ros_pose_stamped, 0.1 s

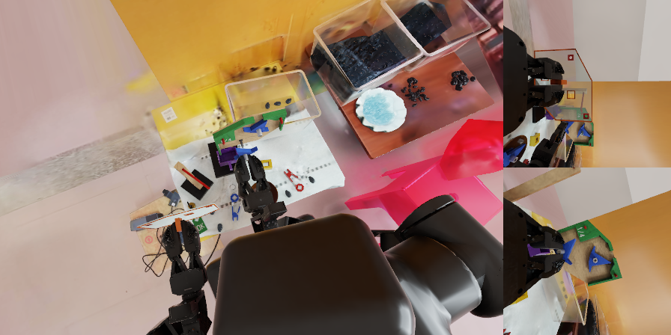R 367 -64 181, 98 -20 0, -19 -94 -29, 13. L 261 185 237, 98 -20 0, -20 -98 0, 12. Camera 158 26 900, 24 -13 -96, -45 -89 1
right_pose: {position: {x: 0.3668, y: -0.0638, z: 0.1808}, orientation: {x: -0.686, y: 0.173, z: -0.706, w: 0.035}}
right_gripper: {position: 0.0128}
left_pose: {position: {x: 0.2610, y: 0.1851, z: 0.2366}, orientation: {x: 0.702, y: -0.072, z: 0.705, w: 0.070}}
left_gripper: {position: 0.0121}

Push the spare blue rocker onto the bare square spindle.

right_pose: {position: {x: 0.3717, y: -0.0644, z: 0.1795}, orientation: {x: -0.685, y: 0.174, z: -0.707, w: 0.032}}
right_gripper: {position: 0.0000}
left_pose: {position: {x: 0.2610, y: 0.1851, z: 0.2365}, orientation: {x: 0.702, y: -0.073, z: 0.705, w: 0.070}}
left_gripper: {position: 0.0000}
